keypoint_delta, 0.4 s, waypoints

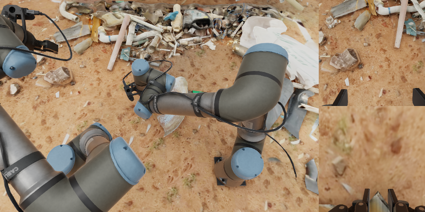R -62 925 517, 0 100 0, -42 0 91, 29. L -436 552 533, -1 87 50, 100 3 -1, 88. Camera 989, 2 88 47, 100 -2 0

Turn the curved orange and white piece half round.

R487500449496501535501501464
